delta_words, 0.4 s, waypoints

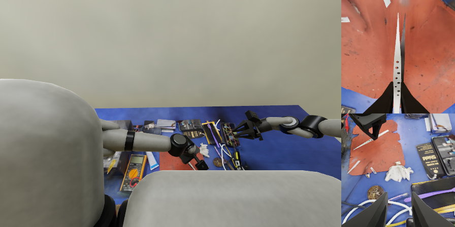R 314 470 316, -78 62 6, 7 -1 100, 27. L 80 601 246, 0 100 1, -81 1 -59, 8. Base. Camera 659, 0 72 69, 100 1 0

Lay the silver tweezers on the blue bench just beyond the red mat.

R right 0 open 1 L left 37 up 2 away 42 ccw 24 close 8 B500500500
